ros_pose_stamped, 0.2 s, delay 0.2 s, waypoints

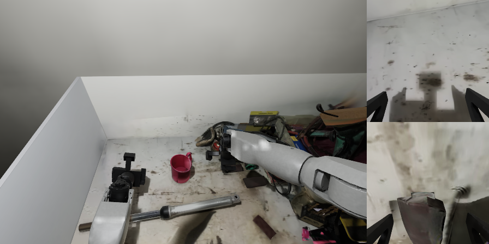R 682 -169 28, 7 -10 -99, 100 -5 7, 83. L 596 286 108, 79 7 -61, -1 -99 -13, 89. Base. Camera 156 62 836, 72 -1 -69, 0 -100 1
right_pose: {position: {x: 0.6823, y: -0.1690, z: 0.0282}, orientation: {x: 0.724, y: 0.688, z: -0.009, w: 0.058}}
right_gripper: {position: 0.0830}
left_pose: {position: {x: 0.5961, y: 0.2855, z: 0.1080}, orientation: {x: -0.898, y: 0.033, z: -0.436, w: 0.055}}
left_gripper: {position: 0.0893}
base: {forward: 0.0000, left: 0.0000, turn_left: 0.000}

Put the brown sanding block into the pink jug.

right_pose: {position: {x: 0.6841, y: -0.1671, z: 0.0193}, orientation: {x: 0.724, y: 0.688, z: -0.008, w: 0.058}}
right_gripper: {position: 0.0837}
left_pose: {position: {x: 0.5964, y: 0.2855, z: 0.1085}, orientation: {x: -0.898, y: 0.033, z: -0.434, w: 0.055}}
base: {forward: 0.0000, left: 0.0000, turn_left: 0.001}
